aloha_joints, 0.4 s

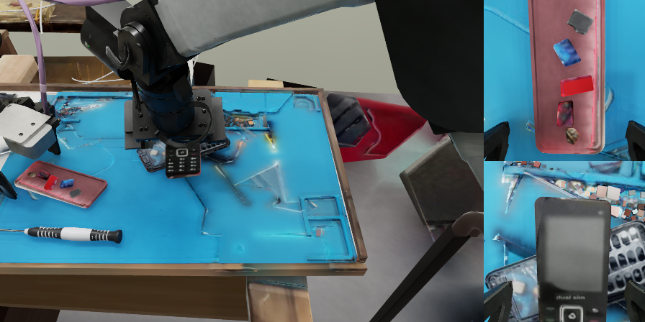R joints 55 132 100 -41 16 43, 327 81 33, 39 7 -92, 17 -98 0, 81. L joints 6 106 57 -50 18 114, 265 286 20, -12 -32 -94, -96 29 2, 85. Camera -62 -29 429, 66 2 -75, 5 -100 2
[0.103, 1.849, 0.992, -0.873, 0.310, 1.994, 0.95, 0.967, 2.312, 1.753, -0.713, 0.287, 0.749, 0.91]

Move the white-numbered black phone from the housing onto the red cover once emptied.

[0.114, 1.847, 0.967, -0.847, 0.321, 1.979, 0.95, 0.967, 2.317, 1.731, -0.701, 0.294, 0.750, 0.90]
